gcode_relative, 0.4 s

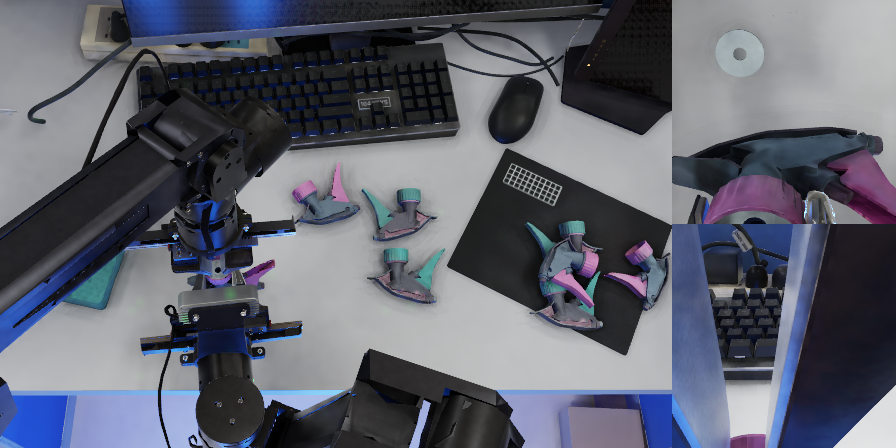R 302 54 101, 99 10 -2, 10 -99 2, 31. L 303 56 123, -1 1 -100, 10 -99 -1, 10. Camera -8 -12 870, 43 -8 -90, -3 -100 7

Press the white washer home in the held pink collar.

T1 G91 G1 X-0.1 Y-0.6 Z0.4 A-0.1 B0.1 C0.2 S17.9
T2 G91 G1 X0.8 Y-0.4 Z-13.9 A0.2 B-0.2 C0.0 S0.0
